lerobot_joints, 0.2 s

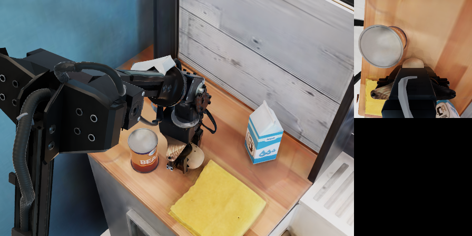R joints 16 25 18 1 47 -90, 319 88 16, 0 0 -100, 96 27 0, 35. Camera 22 -177 600, 45 43 -78, 69 -72 0
{"j1.pos": 15.5, "j2.pos": 24.5, "j3.pos": 18.4, "j4.pos": 0.6, "j5.pos": 47.4, "j6.pos": -90.4, "grip.pos": 65}

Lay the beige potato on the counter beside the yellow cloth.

{"j1.pos": 15.5, "j2.pos": 25.5, "j3.pos": 18.3, "j4.pos": 0.7, "j5.pos": 47.0, "j6.pos": -90.5, "grip.pos": 0}
